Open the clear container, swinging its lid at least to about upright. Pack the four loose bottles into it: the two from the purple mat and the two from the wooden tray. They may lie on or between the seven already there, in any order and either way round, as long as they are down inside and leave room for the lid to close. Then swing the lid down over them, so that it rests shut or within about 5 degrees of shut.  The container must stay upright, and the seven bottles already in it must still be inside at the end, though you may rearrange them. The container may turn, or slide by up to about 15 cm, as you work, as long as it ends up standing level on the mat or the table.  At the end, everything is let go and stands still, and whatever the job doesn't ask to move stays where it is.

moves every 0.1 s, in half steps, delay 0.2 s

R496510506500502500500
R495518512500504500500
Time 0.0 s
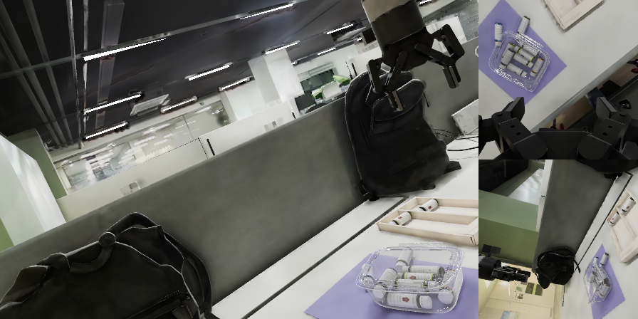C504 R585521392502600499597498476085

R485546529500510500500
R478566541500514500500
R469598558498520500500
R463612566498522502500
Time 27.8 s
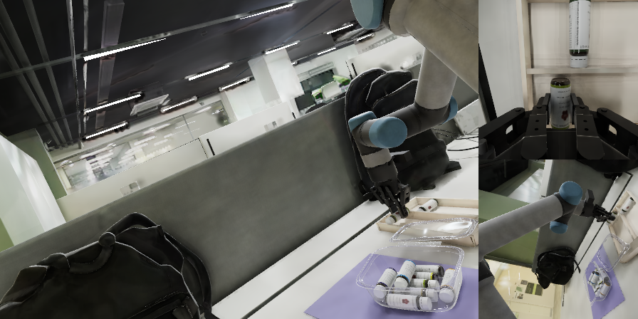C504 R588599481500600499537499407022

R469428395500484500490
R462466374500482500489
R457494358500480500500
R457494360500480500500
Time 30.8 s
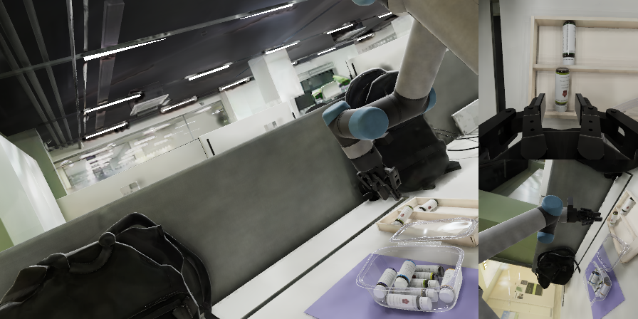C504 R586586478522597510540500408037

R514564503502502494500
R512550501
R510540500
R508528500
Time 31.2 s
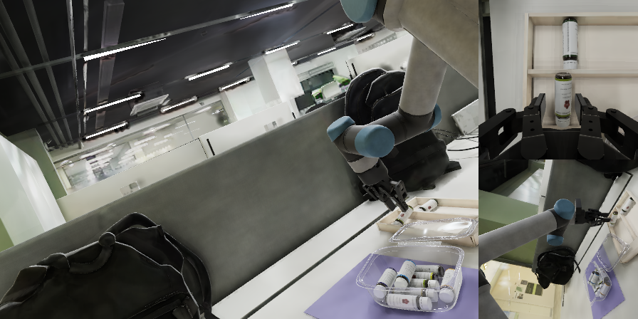C504 R588597479527596512538501408037

R508528500
R508520498
R506514496
R504506496498502500464
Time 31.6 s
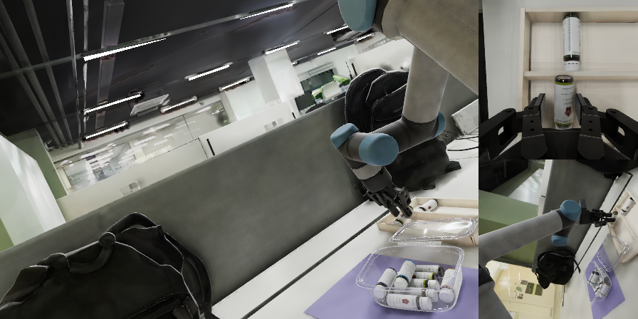C504 R589601480527596512538500408037

R504502496498502500464
R504502498500500500466
R502502498500500500479
R502502498500500500478
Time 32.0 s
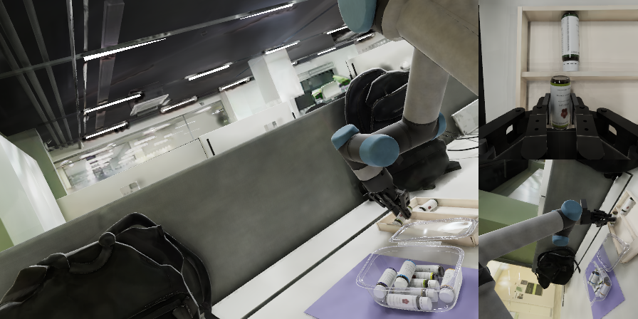C504 R589602480527596511538500407022

R502502498498500500478
hold
hold
hold
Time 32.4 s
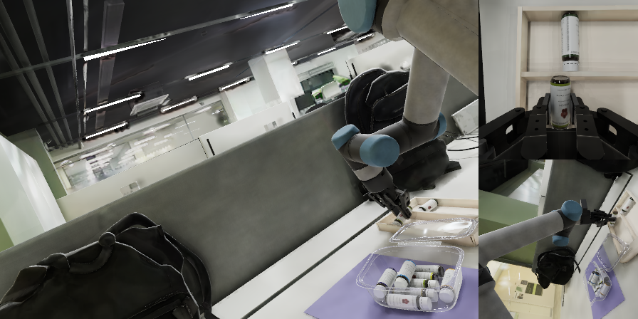C504 R589602480527596511538500407022

hold
R502490498
R502480498
R500450496
R500426494
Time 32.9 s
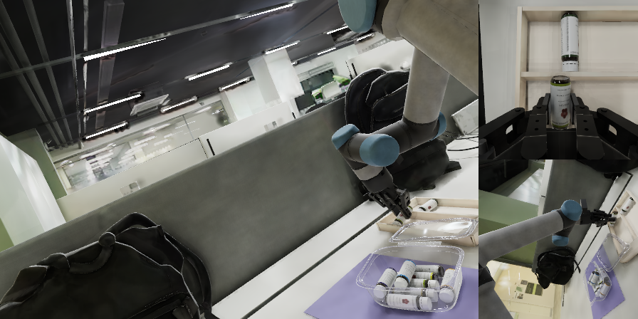C504 R589601479527596511538500408022

R488408463500496504490
R477408433498490506490
R461438394494484510490
R456468378495480512490
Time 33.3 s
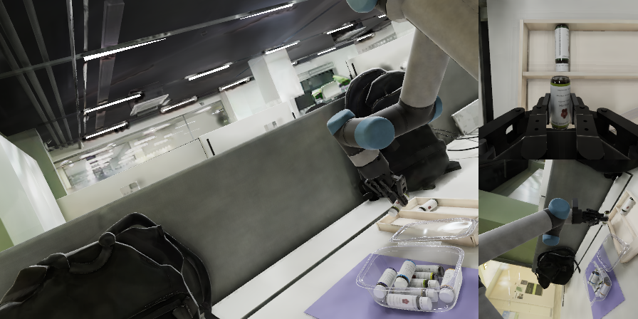C504 R589589475526596510539499408022

R452490364493480512490
R454490366495480512490
R452492364493480512490
R454492364495480512490
